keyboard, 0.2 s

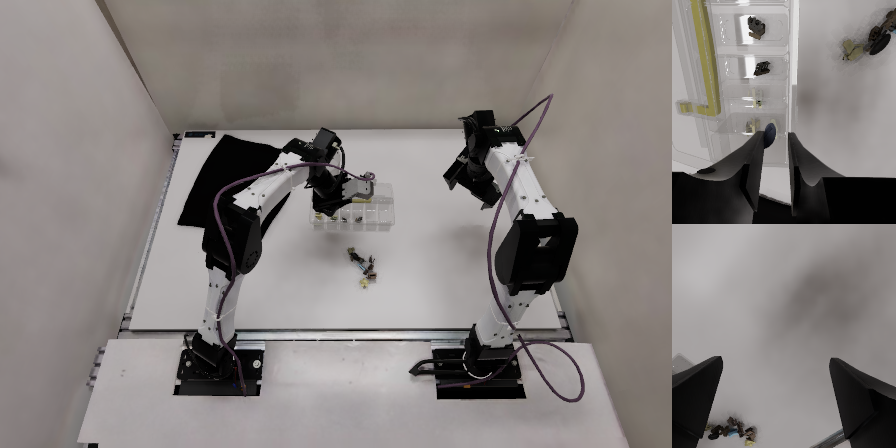R 339 788 571, 29 91 29, 71 -1 -70, 86. L -15 851 573, 45 89 5, -4 7 -100, 20. Camera 954, -1 85 52, 100 1 0

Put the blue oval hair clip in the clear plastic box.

R> x1 L> d2 f14 w1 x7
